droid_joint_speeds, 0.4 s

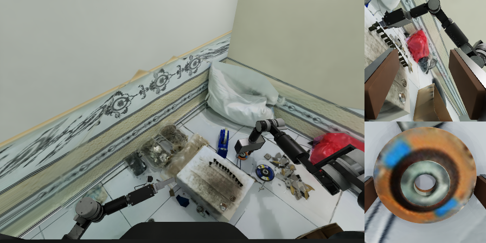R joints 148 -82 -132 -22 41 71 -6, 688 -365 14, 7 1 -100, 23 -97 0, 74. L joints -67 -96 118 -109 -73 41 23, 429 51 248, 43 -90 -1, -38 -19 90, 38. Torso joints 72. Base. Camera 134 -1 941, 67 1 -75, 0 -100 -1

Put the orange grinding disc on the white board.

[0.02, -0.02, 0.00, 0.05, 0.00, -0.02, -0.02, 0.00, 0.00, 0.00, 0.00, 0.00, 0.00, 0.00, 0.00, 0.48, 0.000, 0.000, 0.000, 0.000]
